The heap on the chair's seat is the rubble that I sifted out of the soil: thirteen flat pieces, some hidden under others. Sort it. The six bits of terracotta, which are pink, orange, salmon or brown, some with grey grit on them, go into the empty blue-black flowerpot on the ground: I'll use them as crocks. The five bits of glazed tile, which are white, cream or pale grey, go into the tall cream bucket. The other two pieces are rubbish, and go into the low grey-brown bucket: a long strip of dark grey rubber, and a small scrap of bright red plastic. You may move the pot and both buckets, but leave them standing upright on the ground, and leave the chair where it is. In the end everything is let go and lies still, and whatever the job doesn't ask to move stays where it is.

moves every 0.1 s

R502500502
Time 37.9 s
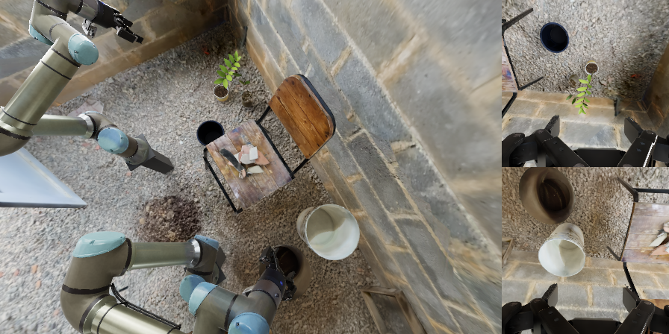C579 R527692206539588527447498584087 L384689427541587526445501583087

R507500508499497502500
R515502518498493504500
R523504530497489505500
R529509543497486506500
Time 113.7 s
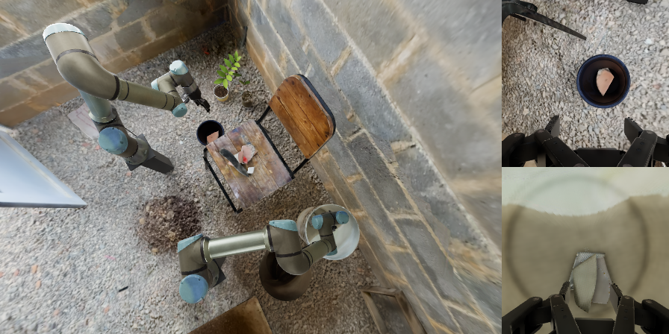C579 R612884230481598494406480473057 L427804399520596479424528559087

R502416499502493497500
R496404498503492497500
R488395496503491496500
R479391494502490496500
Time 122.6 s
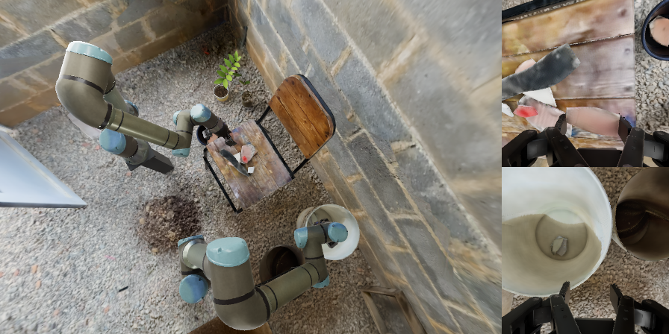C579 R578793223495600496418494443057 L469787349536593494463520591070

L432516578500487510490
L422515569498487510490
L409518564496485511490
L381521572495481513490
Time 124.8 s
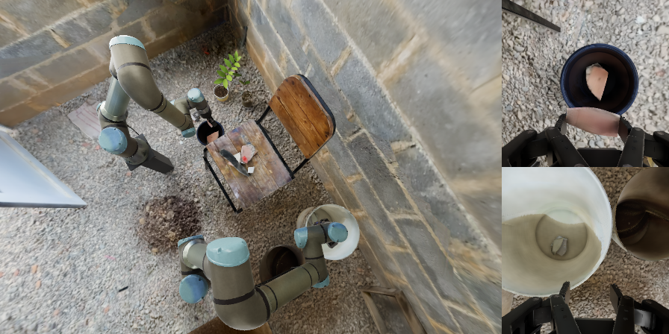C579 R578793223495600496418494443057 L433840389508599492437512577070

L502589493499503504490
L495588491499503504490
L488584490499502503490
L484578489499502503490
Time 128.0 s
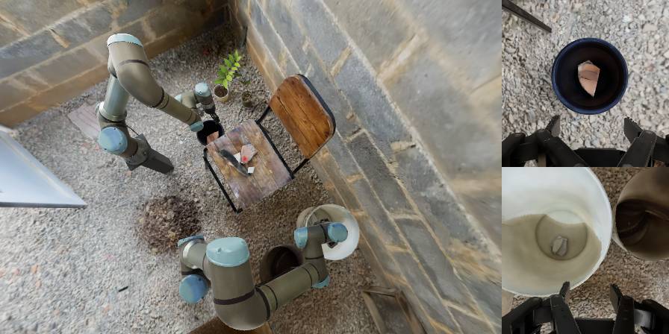C579 R578793223495600496418494443057 L435832397501600491440508579086

L483418510
L480429507501499500500
L480442504
L483457502
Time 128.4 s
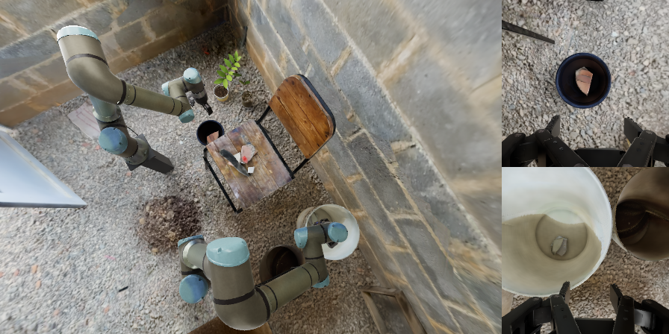C579 R578793223495600496418494443057 L428807400501600492439507579086

L488474501
L495489501
L498498500
hold
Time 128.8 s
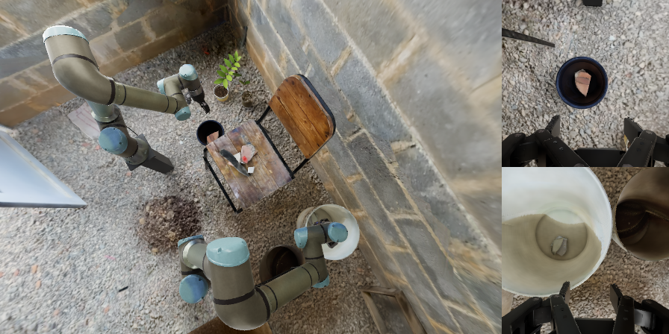C579 R578793223495600496418494443057 L426803400501600492439507579086

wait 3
R497499507
R490496525
R478492553500499499500
R463487580
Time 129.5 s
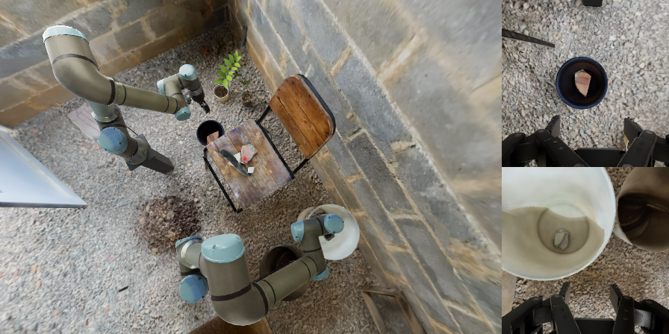C579 R573792235496600496418494443057 L426803400501600492439507579086

R446483599500498498500
R429480611501498498500
R411478616501498498500
R393477616501498498500
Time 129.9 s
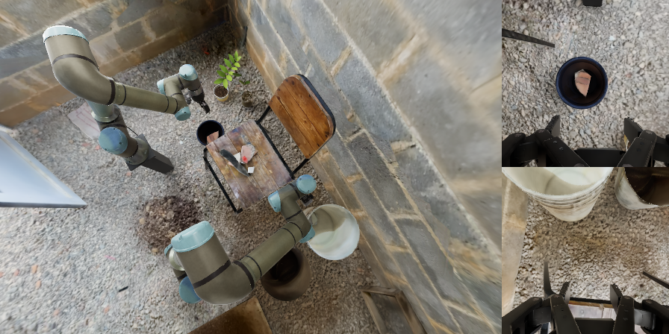C579 R546785275498600497419497441057 L426803400501600492439507579086

R427485571
R420484564501499499500
R403482565501499499500
R413484558
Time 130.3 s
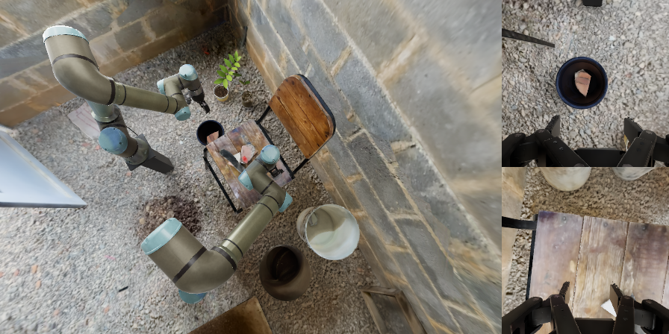C579 R512778302500600498420499440057 L426803400501600492439507579086

R415486545501499499500
R406485540501499500500
R376480546502498500500
R395483531
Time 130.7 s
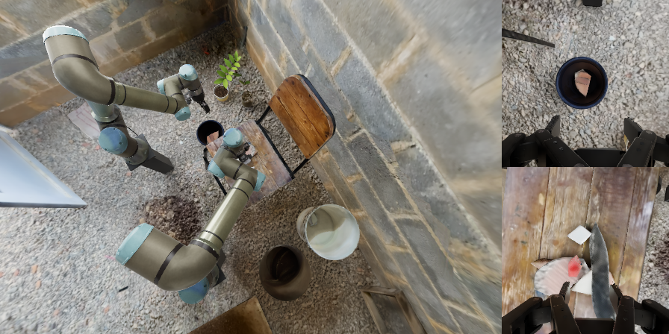C579 R476773317500600500421500438057 L426803400501600492439507579086

R419487520
R450492510
R479496504
R495499501
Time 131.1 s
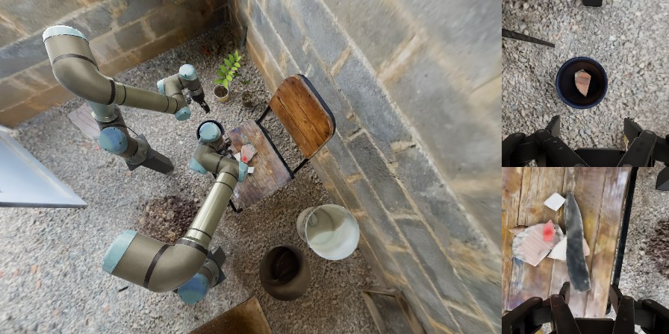C579 R459770320500600500421500438057 L426803400501600492439507579086

hold
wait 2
R509508497502499500500
R528525490504499499500
R544539481507500499500
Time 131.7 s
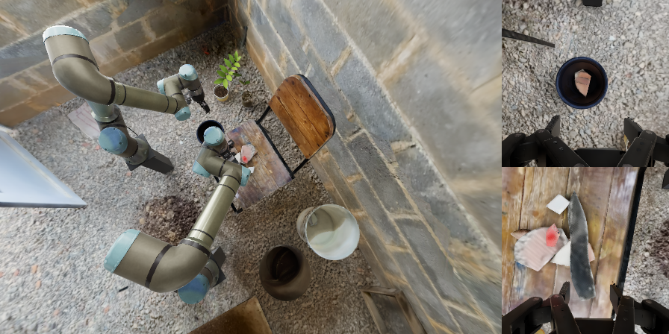C579 R465775319501600504422503438057 L426803400501600492439507579086

R539535480506500499500
R520519488503500499500
R505505496
hold
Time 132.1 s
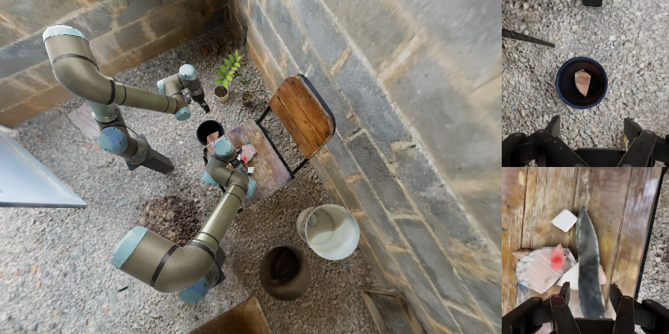C579 R472782315502600508422506438057 L426803400501600492439507579086

hold
hold
R498504502500499500506
R496508504500498500506
R494510506501496499506
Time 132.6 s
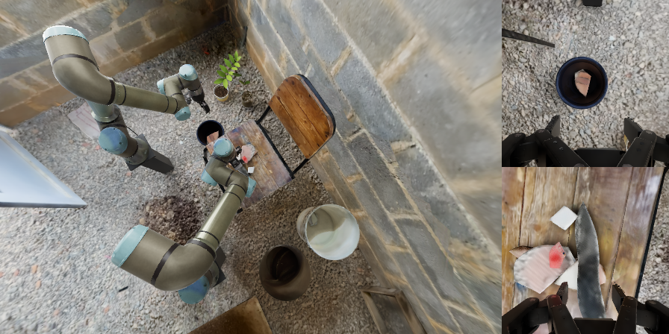C579 R472783315502600508423506437063 L426803400501600492439507579086

R494509506501496499500
R494509505501496499500
R494510505500497499500
R494510506500497499500
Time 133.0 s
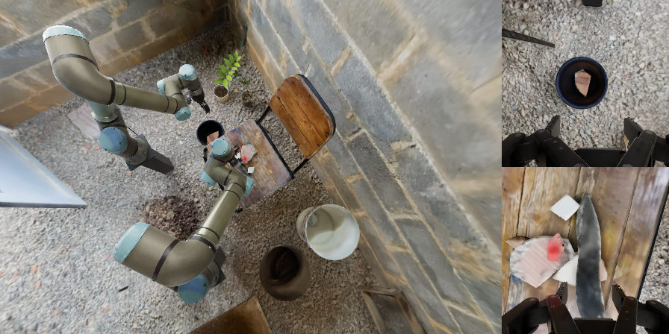C579 R469787317503600509426508433063 L426803400501600492439507579086

R494510506500497499500
R497511505
R499512503
R501512501
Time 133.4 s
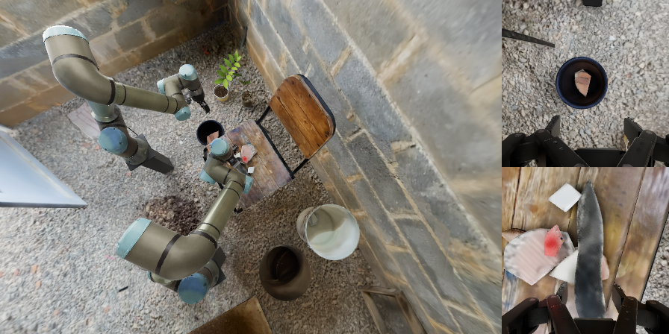C579 R468790319503600509427509432063 L426803400501600492439507579086

R500510500
R500507500
R500505500
R500503500500500500460
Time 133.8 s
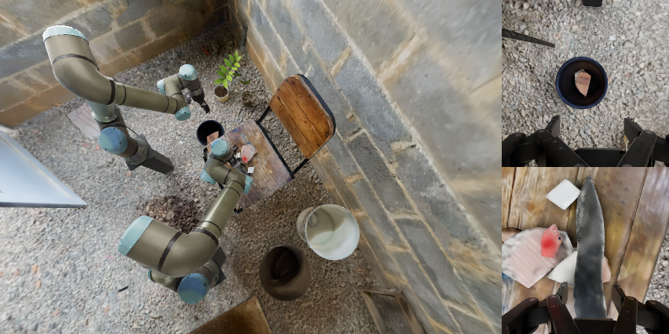C579 R468793319503600509427509432063 L426803400501600492439507579086

R500502500500500500460
R500501499500500500460
R500501499500500500460
R500501499500500500460
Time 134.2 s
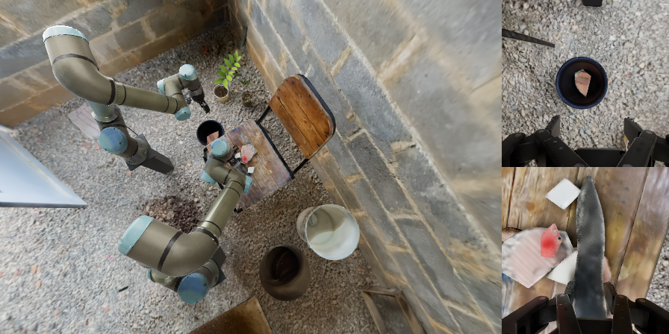C579 R468793319503599509427509432046 L426803400501600492439507579086

R500501499500500500460
R500501499499500500460
hold
hold
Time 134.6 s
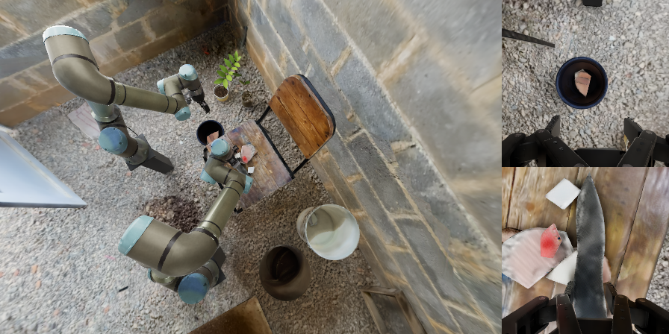C579 R468793319503600509427509432046 L426803400501600492439507579086

hold
hold
R500495500
R500489500
R500484500
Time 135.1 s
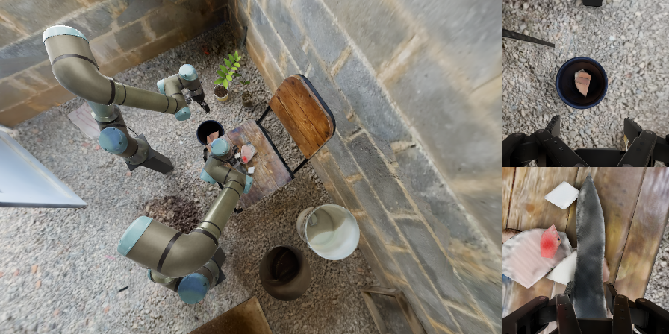C579 R468791319503600508427508432046 L426803400501600492439507579086

R501481502
R501482502
R501481502
R500482501
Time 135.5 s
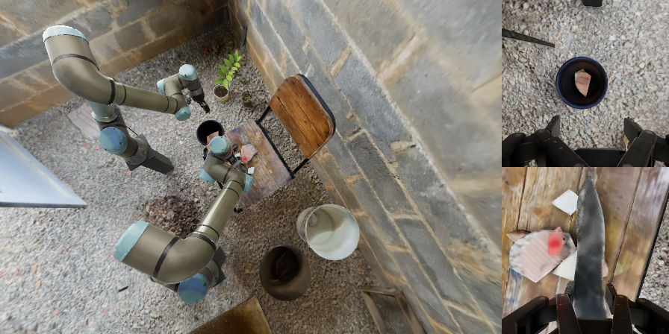C579 R468786319503600508427508432046 L426803400501600492439507579086

R500481501
R500487501
R501493502
R500498501
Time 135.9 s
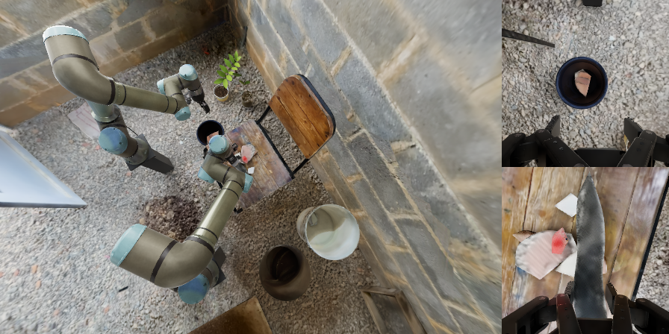C579 R468782319503600508427508432046 L426803400501600492439507579086

R500498501
R500498501
R500498501
R500498501
R500498501
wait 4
R505500498
R517501492500503500490
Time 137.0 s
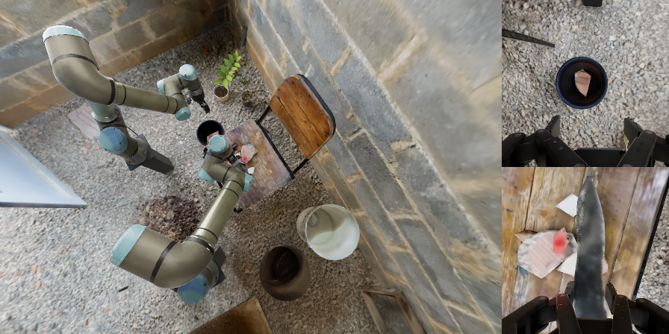C579 R469782319504600508427508432046 L426803400501600492439507579086

R535503482500507500490
R552505470499511500490
R567506458499515501490
R577507446498518501490
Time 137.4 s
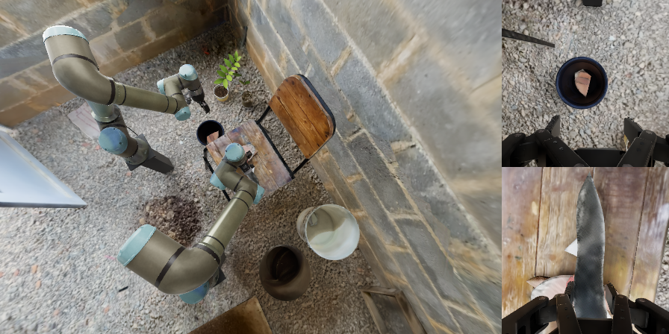C579 R489783307504600507418507444046 L426803400501600492439507579086

R583508433498521501490
R585509420498523501490
R584510408498525502490
R578511398499527502490
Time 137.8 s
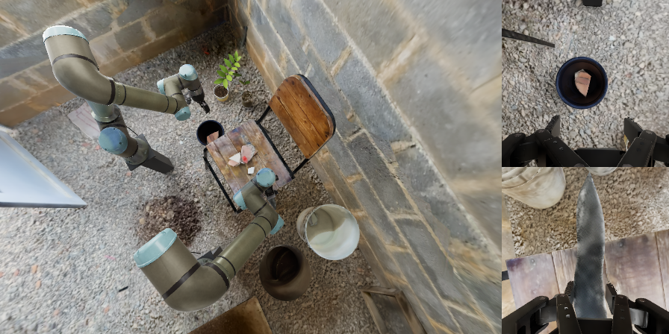C579 R520786277504600503405505471046 L426803400501600492439507579086

R568511390499528502490
R557511383499529502490
R544511381498529503490
R531511381499528503490
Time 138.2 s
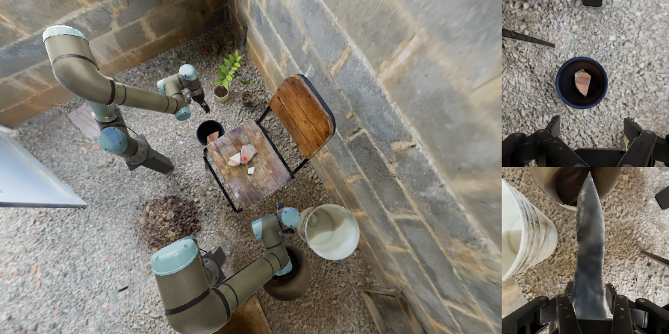C579 R540790235501600500400501507046 L426803400501600492439507579086

R519511383499528503490
R507511390499527502490
R496511399499526502490
R488510409500525502490
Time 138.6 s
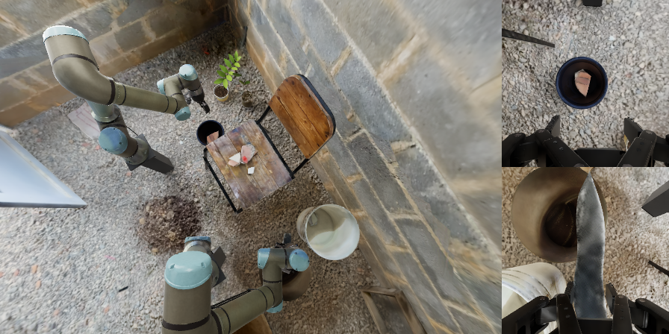C579 R542794195498600499409499540046 L426803400501600492439507579086

R483509420501523503490
R481508432501520502490
R480507444500517502490
R481506457500514501490
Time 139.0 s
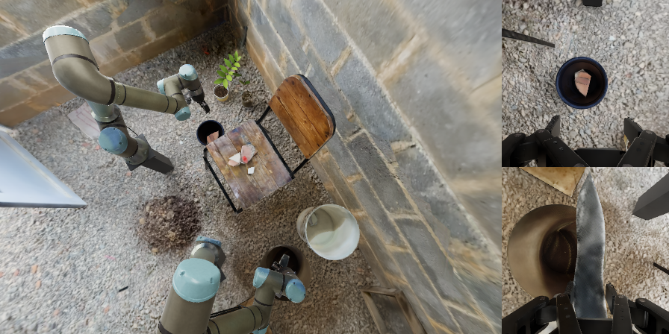C579 R536797171496600500421496562046 L426803400501600492439507579086

R485504469500510501490
R490503482500506501490
R496502493
R498501498
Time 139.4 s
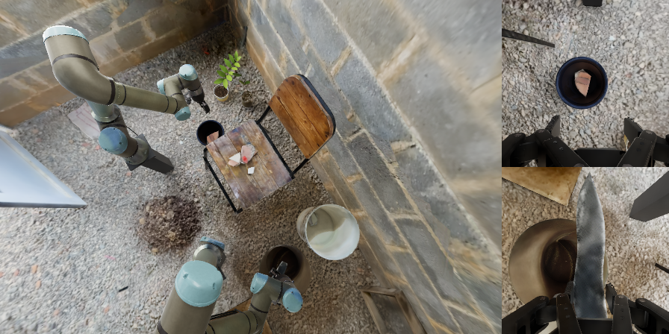C579 R533797164495600501426496567046 L426803400501600492439507579086

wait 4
R501503499
R508508498
R517516495
R527526492500500499490
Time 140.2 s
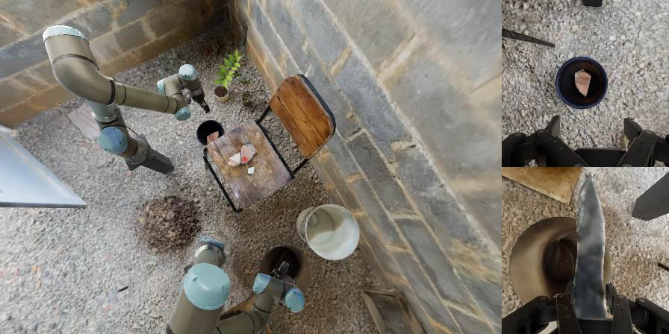C579 R536801163495600501426496567046 L426803400501600492439507579086

R533536490
R537547489500499499490
R539557489
R537568491500498499490
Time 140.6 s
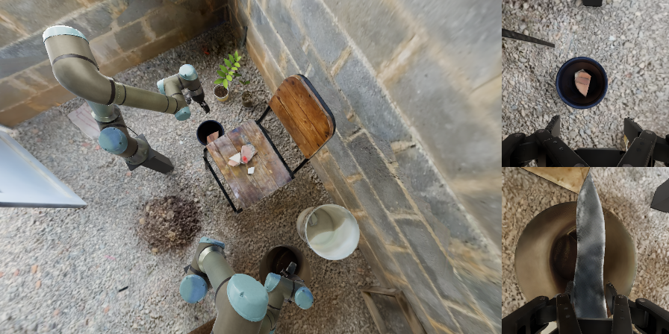C579 R550819158496600500426497567046 L426803400501600492439507579086

R534578493
R528586496
R521591498499499499490
R513593501
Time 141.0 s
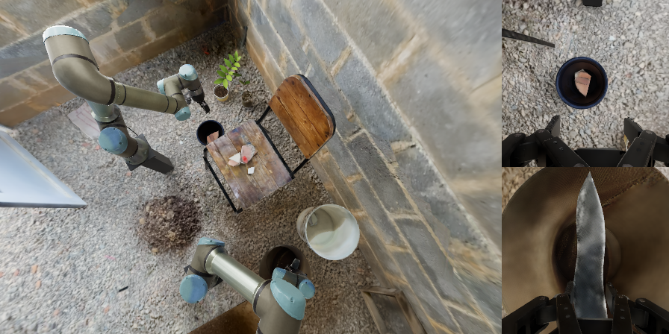C579 R560850157497600500425498566046 L426803400501600492439507579086

R504593504
R497589506500499500490
R490583509
R487573509
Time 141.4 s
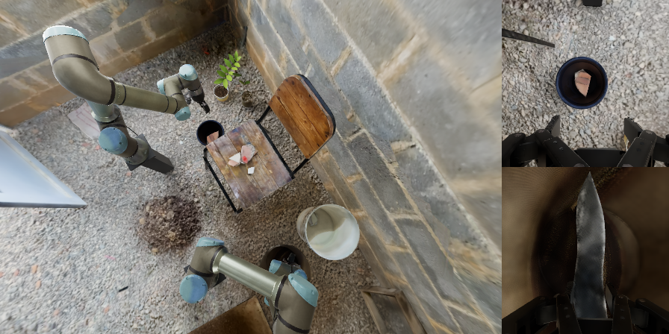C579 R559882159498600499424499565046 L426803400501600492439507579086

R485560509499499499490
R487544507
R490527505
R495512502
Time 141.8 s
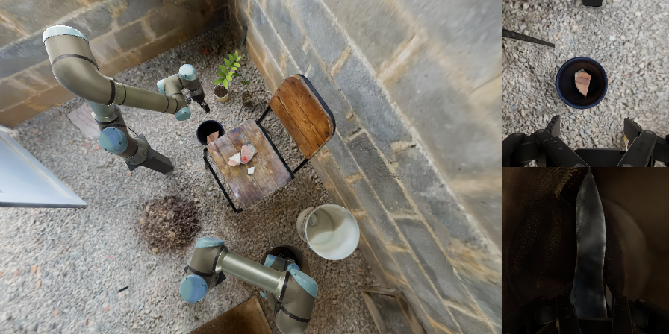C579 R555896161499600498423500564047 L426803400501600492439507579086

R497504501
hold
hold
hold
hold
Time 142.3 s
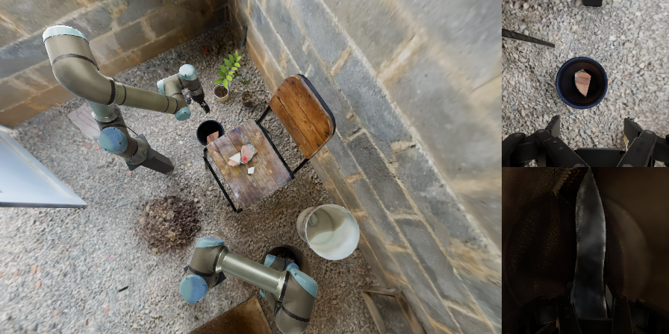C579 R555897161499600498423500564046 L426803400501600492439507579086

R500501501500500500516
R500501501500500500516
R500500500500500500516
R501499500500500500513
